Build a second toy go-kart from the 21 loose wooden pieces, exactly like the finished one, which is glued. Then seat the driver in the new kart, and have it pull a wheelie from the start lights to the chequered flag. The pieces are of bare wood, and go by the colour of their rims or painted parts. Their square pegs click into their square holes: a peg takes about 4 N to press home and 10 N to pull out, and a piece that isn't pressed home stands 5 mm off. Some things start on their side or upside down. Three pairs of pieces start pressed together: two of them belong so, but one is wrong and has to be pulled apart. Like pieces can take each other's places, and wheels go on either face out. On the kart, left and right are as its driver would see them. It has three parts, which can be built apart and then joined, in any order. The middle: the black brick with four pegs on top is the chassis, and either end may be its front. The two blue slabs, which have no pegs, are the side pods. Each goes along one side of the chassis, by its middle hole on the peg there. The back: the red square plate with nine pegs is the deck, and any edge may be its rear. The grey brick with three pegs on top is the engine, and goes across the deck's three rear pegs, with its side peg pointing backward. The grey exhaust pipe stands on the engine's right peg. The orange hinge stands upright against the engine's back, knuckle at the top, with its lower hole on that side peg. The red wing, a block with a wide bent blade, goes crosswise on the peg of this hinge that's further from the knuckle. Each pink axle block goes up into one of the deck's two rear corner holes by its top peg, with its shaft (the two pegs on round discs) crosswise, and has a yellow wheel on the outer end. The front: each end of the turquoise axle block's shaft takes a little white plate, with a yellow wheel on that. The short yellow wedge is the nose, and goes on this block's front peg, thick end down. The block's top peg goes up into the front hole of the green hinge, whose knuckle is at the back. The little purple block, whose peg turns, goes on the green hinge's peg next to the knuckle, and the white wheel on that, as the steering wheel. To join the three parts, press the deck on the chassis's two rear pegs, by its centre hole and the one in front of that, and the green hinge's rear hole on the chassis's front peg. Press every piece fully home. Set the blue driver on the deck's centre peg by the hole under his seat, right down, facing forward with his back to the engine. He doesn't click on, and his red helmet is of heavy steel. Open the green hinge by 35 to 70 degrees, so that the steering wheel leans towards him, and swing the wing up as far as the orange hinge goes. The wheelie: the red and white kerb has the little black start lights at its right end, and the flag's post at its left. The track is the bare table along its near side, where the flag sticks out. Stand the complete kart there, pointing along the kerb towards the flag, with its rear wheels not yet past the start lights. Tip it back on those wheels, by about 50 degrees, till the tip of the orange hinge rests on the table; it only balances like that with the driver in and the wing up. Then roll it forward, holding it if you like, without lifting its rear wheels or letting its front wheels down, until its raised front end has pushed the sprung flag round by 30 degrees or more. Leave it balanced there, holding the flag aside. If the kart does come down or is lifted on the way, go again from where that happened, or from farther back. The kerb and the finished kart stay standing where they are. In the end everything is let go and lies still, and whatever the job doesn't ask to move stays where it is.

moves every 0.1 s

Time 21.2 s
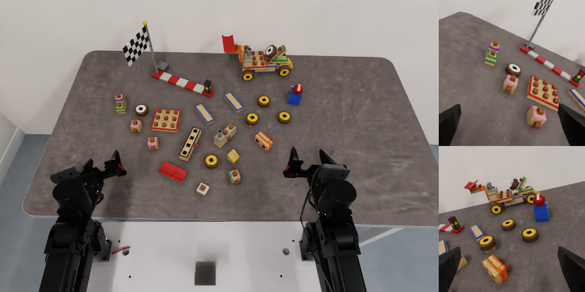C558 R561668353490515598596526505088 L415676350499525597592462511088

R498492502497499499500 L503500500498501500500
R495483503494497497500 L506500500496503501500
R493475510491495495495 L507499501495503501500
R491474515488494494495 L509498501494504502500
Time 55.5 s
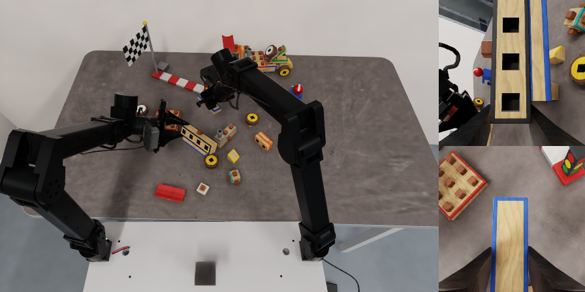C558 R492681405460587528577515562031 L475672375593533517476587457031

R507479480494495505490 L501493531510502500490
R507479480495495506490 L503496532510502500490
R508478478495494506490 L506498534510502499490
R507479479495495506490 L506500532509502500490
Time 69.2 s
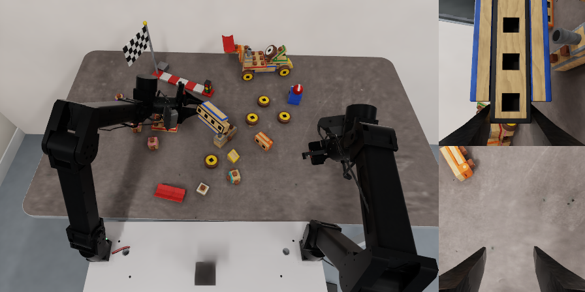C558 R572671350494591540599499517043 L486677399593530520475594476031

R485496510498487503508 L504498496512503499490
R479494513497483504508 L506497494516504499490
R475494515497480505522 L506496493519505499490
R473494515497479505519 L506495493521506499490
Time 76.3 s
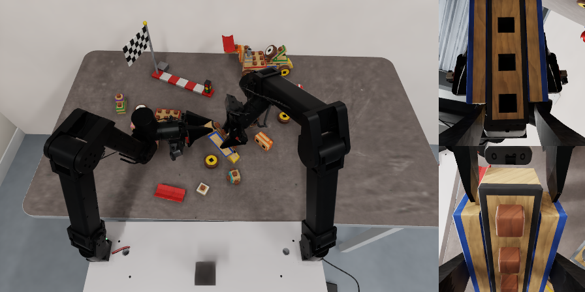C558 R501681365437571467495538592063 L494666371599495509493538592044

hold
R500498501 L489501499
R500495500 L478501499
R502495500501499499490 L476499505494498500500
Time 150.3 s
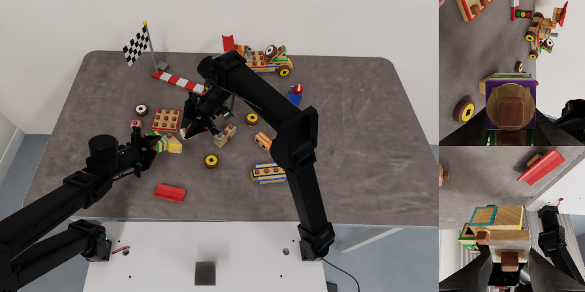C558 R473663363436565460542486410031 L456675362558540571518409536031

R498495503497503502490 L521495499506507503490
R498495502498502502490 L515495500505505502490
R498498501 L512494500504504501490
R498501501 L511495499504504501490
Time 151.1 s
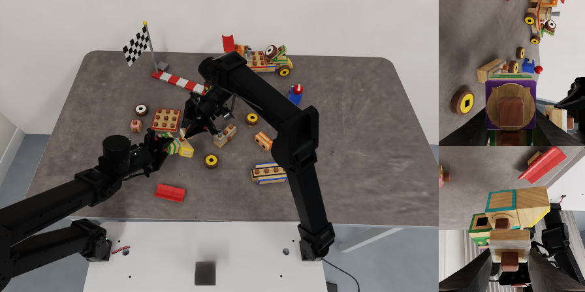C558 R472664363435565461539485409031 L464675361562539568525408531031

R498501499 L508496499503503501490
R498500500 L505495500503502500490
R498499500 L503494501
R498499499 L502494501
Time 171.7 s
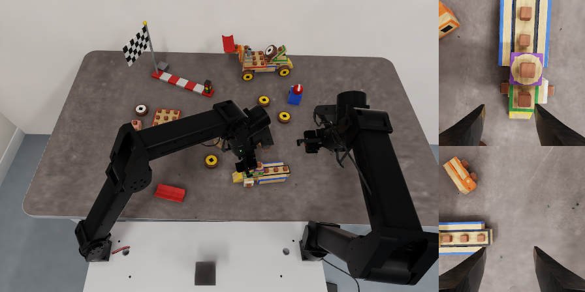C558 R569669356493593536600504508043 L521689355525597506516502401044

R489497513495509503500 L477477515500494499500
R488497515495510502500 L474477517500493499500
R493499508496507501500 L483485512500495499500
R492500509496508501505 L482487511500495499500
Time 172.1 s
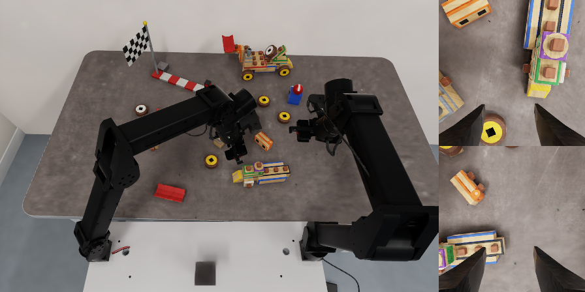C558 R564668362493594532600508499044 L513682360525596508524502403044

R488500513495509501505 L476487512499494499500
R484500516494510501500 L470482517500492499500
R492501508496508500500 L480487512500494499500
R491502508496508499500 L480490508500495499500
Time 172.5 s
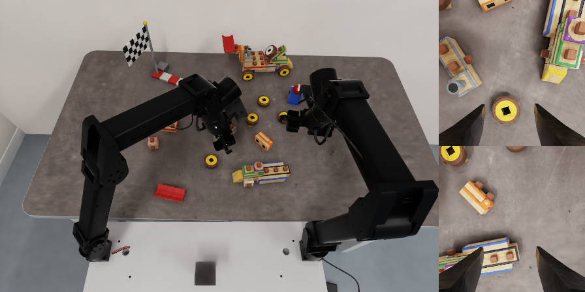C558 R559667367494596528599509490047 L503677365526596510532501405044

R486502511496508499500 L474489509500493499500
R482503514495509500500 L467484515501491498500
R490502508497507499500 L479488510501494499500
R490503507497507498500 L480490507501494499500
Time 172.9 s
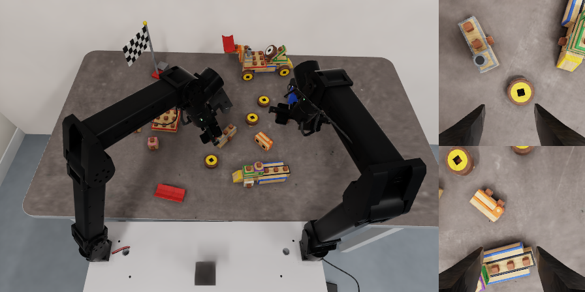C558 R552668372495597525598509482047 L493674369526596512540501409044

R486503509497508498500 L473489506500493499500
R481505512496509499500 L465485511501491498500
R490504506497507498500 L478489507501494498500
R490505505497507498500 L479492504500494499500
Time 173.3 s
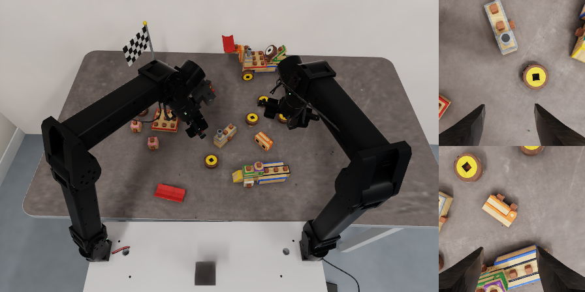C558 R545669376497597522596509475047 L483670372525595515549501413044

R485506507497508497500 L472491503500493498500
R480508509497509497500 L463488506501490498500
R489505504498507497500 L477490504502494499500
R490505504498507497500 L479492501501494499500
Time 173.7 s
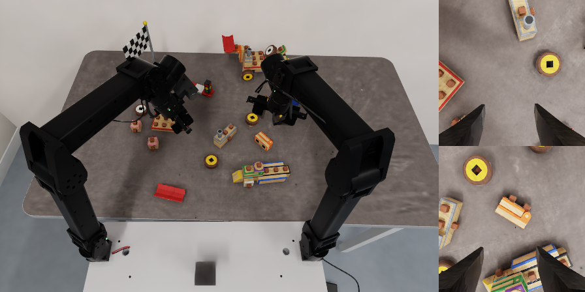C558 R539670379499598520594507468047 L472667374525595519557501418044

R486507505498507497500 L471492500501492498500
R480510506498508497500 L462489502502489498500
R489506503498506497500 L477491502502493498500
R489506502499506496500 L479493499501494498500
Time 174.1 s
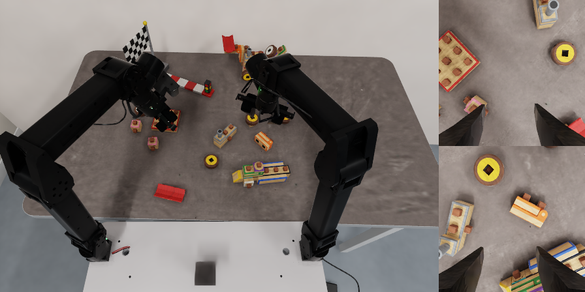C558 R531672382502598519592506461047 L460665374524595522566501424044

R486508503499507496500 L472494496501492498500
R480511503498507496500 L463491497502489499500
R489508501498506496500 L478493498502493499500
R490508501499506496500 L478495495501493499500
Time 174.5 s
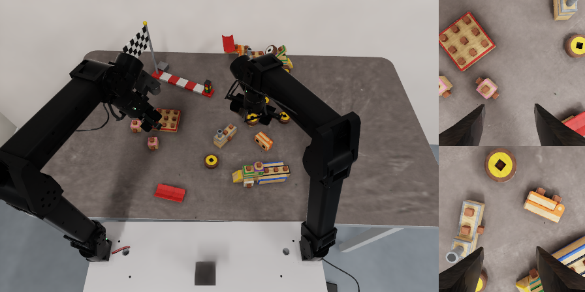C558 R524675383504598518590504456047 L450663373523594526573501432044

R486509501500507496500 L471496491501491498500
R481512501500507496500 L463494491502489498500
R490509500499505496500 L478495494502493499500
R491509500500506496500 L480497492502493499500
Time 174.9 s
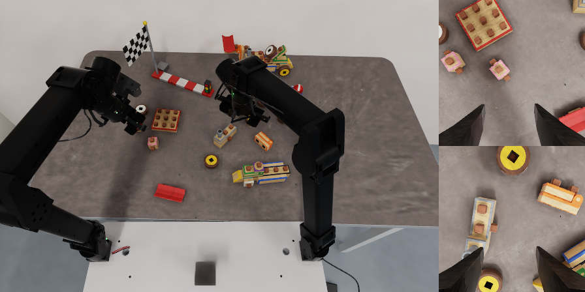C558 R516678384506598518586503450047 L438662369521593529581501441044

R487511500500507495500 L473499488502490499500
R480513499500507495500 L465497486503488499500
R490510498500505496500 L479497492502493499500
R492509497500505496500 L481499490502493499500
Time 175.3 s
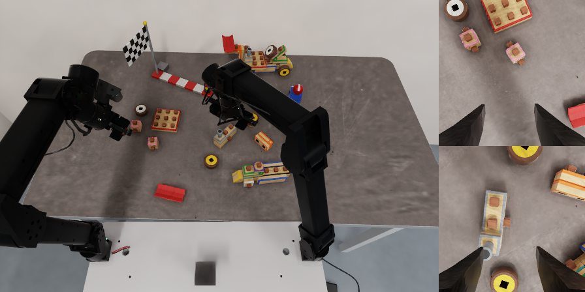C558 R509681384509598518583503444047 L427662364517593533588501452044

R488511498501506495500 L476503484502490498500
R481515496501506495500 L469502480503487499500
R490511496500505495500 L482500489503492499500
R495510498500505496500 L486503489503493499500
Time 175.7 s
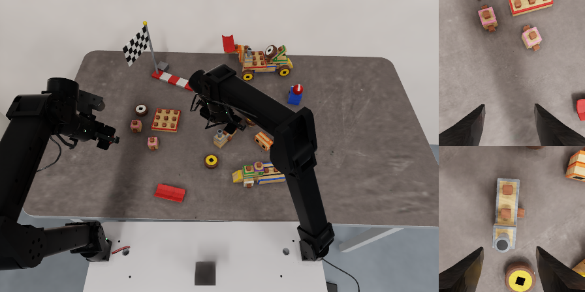C558 R502685383511598519580502440047 L418664358514592536593500464044

R496510499501505495500 L485506487503492499500
R494511497501504495500 L483506486503492500500
R494510496501503496500 L487504490503494500500
R498507498501503496500 L491502493502495499500
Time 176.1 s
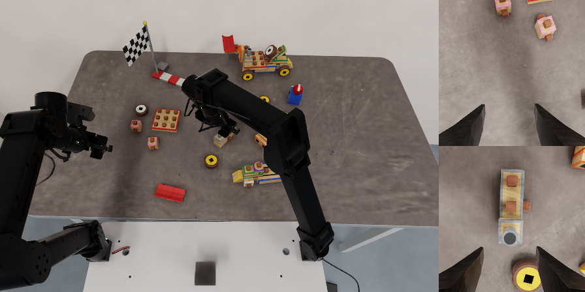C558 R498688382513597519578502437047 L412667352510592539597500474044

R502508500500502496500 L494503496502497499500
R505509500500501496500 L495504496502498500500
R505509500500501496500 L496503497503498500500
R505509500500501496500 L496502498503498500500
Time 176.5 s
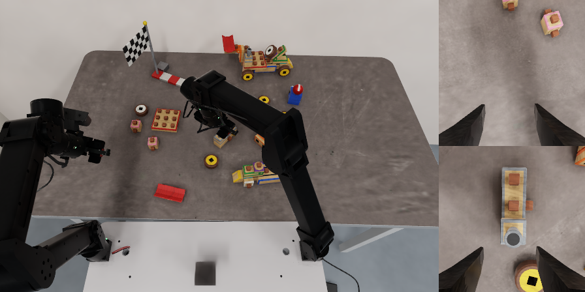C558 R497689383513597519577502437047 L410669350509591540598500478044

R506509500500501496500 L496502498502498500500
R506510500500501496500 L497502497
R506509500500501496500 L497502497502499500500
R506507500500501496500
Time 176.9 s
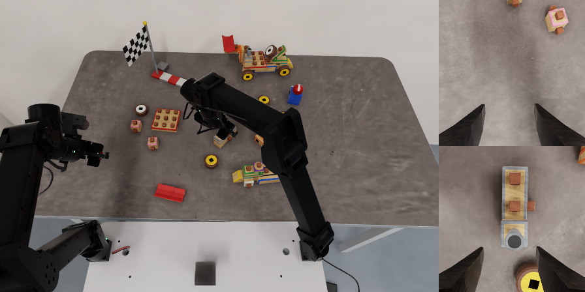C558 R497691383513597519577502436047 L409671349508591540598500480044

R506505500500501496500 L500498501
R506504499500501496500 L500497502
R506504499500501496500 L500497501
R506504499500500496500 L501497501
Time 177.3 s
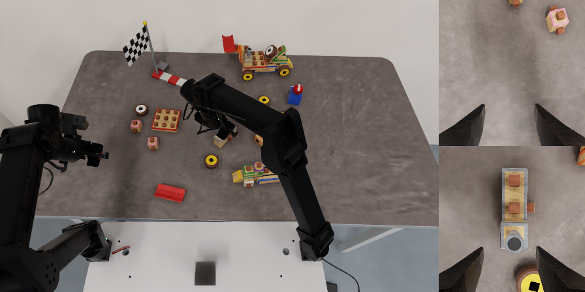C558 R498692383515597520577501436047 L409671349508591541598500480044

R505504499 L501498501
R503502499 L500498501
hold
hold
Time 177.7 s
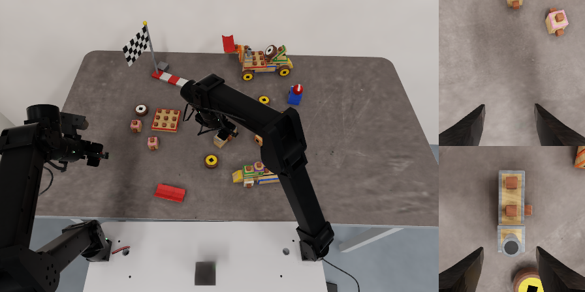C558 R498692383516597520577500436047 L409670349508590542598500480044

hold
R501506501
R502512502
R503518504
R504521507
